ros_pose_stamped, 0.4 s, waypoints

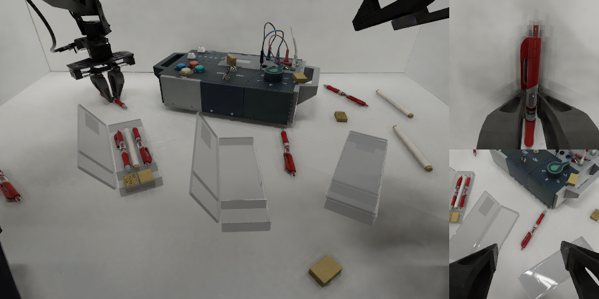R 211 -163 255, 60 41 -69, 49 -87 -9, 68. L 541 299 12, 0 -1 -100, 69 -73 1, 9. Camera -104 13 312, 81 0 -59, -1 -100 0
right_pose: {position: {x: 0.2114, y: -0.1634, z: 0.2547}, orientation: {x: -0.895, y: -0.215, z: -0.366, w: 0.140}}
right_gripper: {position: 0.0684}
left_pose: {position: {x: 0.5414, y: 0.2994, z: 0.0123}, orientation: {x: 0.929, y: 0.371, z: -0.001, w: 0.005}}
left_gripper: {position: 0.0092}

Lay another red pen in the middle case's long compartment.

right_pose: {position: {x: 0.2117, y: -0.1634, z: 0.2549}, orientation: {x: -0.894, y: -0.214, z: -0.367, w: 0.140}}
left_pose: {position: {x: 0.4980, y: 0.2553, z: 0.1052}, orientation: {x: 0.952, y: 0.306, z: 0.000, w: 0.006}}
left_gripper: {position: 0.0000}
